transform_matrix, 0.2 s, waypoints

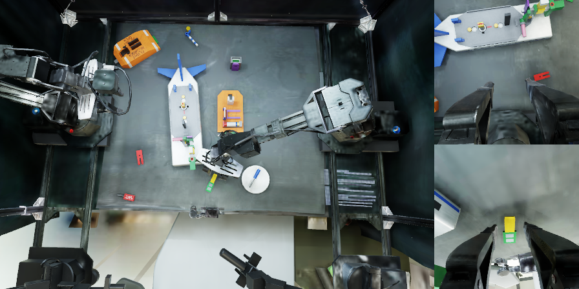R -186 -8 22, -27 11 -96, -40 -92 0, 32. L -6 265 257, 0 -48 -88, -100 0 0, 38. Camera -248 -16 963, 18 0 -98, 3 -100 0
right matrix: 0.878 -0.397 -0.267 -0.186 -0.380 -0.918 0.114 -0.008 -0.290 0.001 -0.957 0.022; gripper: 0.032
left matrix: -0.002 -1.000 0.000 -0.006 -0.877 0.002 -0.480 0.265 0.480 -0.001 -0.877 0.257; gripper: 0.038

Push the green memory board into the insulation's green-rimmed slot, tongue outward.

right matrix: 0.881 -0.391 -0.268 -0.188 -0.373 -0.921 0.117 -0.007 -0.293 -0.003 -0.956 0.017
left gripper: 0.039
